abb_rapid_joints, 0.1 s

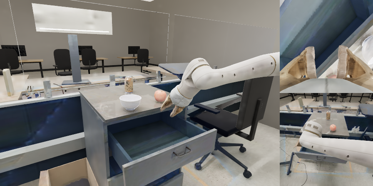R joints -3 7 63 92 -42 68 -56, 533 73 38, 59 2 -80, 64 59 49, 45. Camera 51 634 350, 75 -60 -28, -62 -78 1
MoveAbsJ [-2.6,7.1,63.3,91.6,-41.9,68.1,-56.3], vmax, fine, tool0;
g_MoveTo 45.1;

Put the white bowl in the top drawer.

MoveAbsJ [-1.7,8.6,61.9,88.3,-41.0,69.4,-61.7], vmax, fine, tool0;
g_MoveTo 46.4;
